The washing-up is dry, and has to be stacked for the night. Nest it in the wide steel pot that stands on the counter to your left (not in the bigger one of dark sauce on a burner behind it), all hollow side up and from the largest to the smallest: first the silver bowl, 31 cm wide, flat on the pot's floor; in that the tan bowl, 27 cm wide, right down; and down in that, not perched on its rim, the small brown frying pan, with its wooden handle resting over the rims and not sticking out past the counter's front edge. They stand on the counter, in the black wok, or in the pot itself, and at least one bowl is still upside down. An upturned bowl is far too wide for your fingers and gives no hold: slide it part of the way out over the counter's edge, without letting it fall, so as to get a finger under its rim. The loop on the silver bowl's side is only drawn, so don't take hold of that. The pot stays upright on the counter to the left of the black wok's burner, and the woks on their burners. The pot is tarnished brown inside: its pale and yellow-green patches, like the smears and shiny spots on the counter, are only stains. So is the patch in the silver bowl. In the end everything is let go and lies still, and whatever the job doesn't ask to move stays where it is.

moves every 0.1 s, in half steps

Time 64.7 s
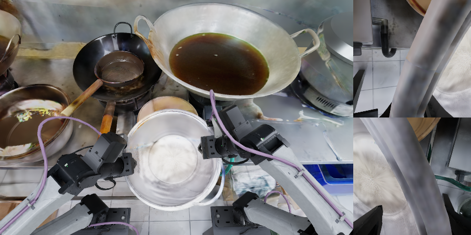C556 R531658324469588534594525522056 L468669315535584541592461503017

R521524489491502485500 L504484526512490495490
R517520491495502488500 L503486520510492497490
R513516493497502492500 L501492514506494498490
R513492489 L500496506
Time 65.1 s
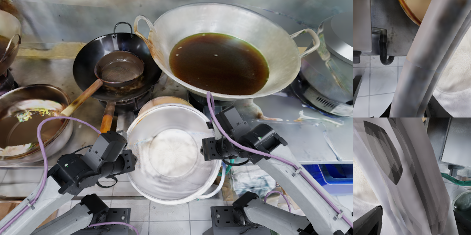C556 R533660323474591532596520520056 L468667318534582546591459505017

R513466485
R518432477
R520404473
R532406478504508504500
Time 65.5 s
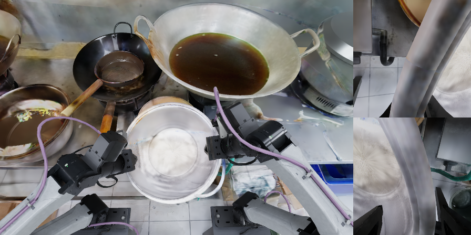C556 R536651321474591533596520519056 L468667319534581547591459505017

R541424483502514502500
R552456496500524502500
R550474503502526502500
R543484511504524504500
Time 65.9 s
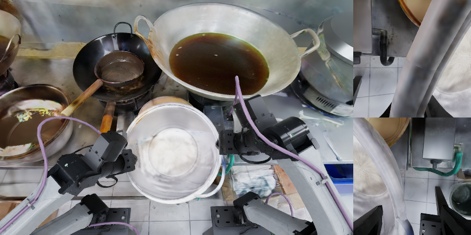C556 R544645321479591537598520505056 L468667319534582547591459505017

R522484508506512504500
R516484507508510505500
R512484507510508505500
R515484509510512505500
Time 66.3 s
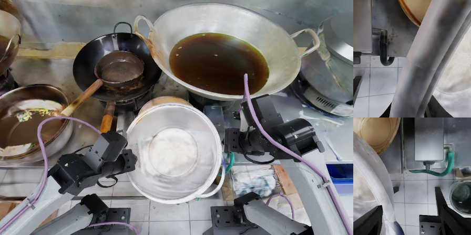C556 R548644322482590540598520498056 L468667319534582547591459505017

R515484511510512505500
R515486513508512505500
R515486513508512505500
R513486513510510505500
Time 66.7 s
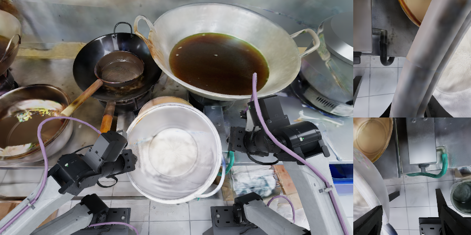C556 R551643323485589542597521491056 L468667319534582547591459505017

R507486513510506505500
R501488510508502505500
R497490510508500505500
R493488510508498505500
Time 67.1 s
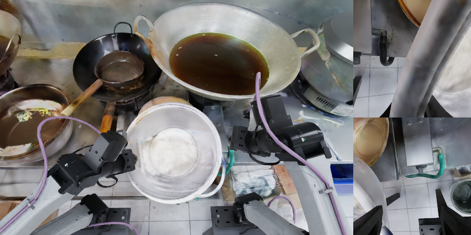C556 R553643323486589543597521488056 L468667319534581547591459505017

R493488510508498505500
R493490510508498505500
R493490510508498505500
R493490508508498505500
R494492506504498504500
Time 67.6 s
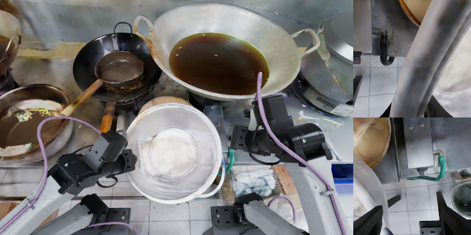C556 R553642324485588545597522489056 L468667318534582547591459505017

R496496504
R496498502
hold
hold
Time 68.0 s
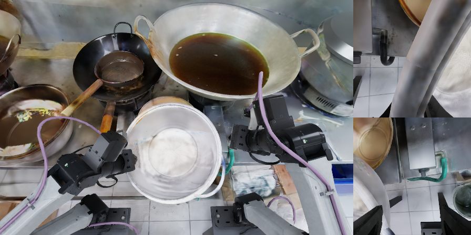C556 R552642324484587546597523489056 L468667318534582547591459505017

hold
hold
L484480495502502504490
L469460490501502508490
L451424485501498508490
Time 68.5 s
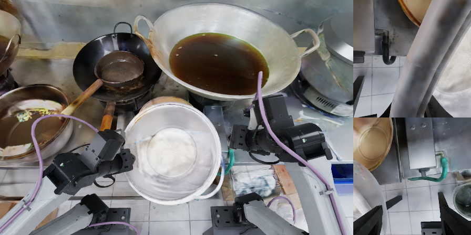C556 R552642324484587546597523489056 L466663318533582547592460504017

L437402484501492508490
L439396488498484500490
L447402490495478492490
L460420497491472483490
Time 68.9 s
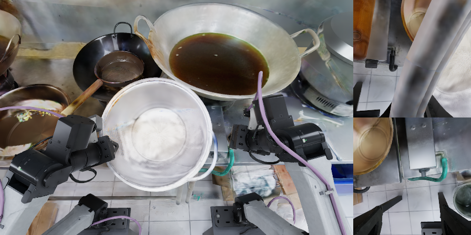C556 R552642324484587546597523489056 L457643319530577556590457511017

L474434504490472477490
L481446513492470473490
L481450519496466470490
L476452524500464468490
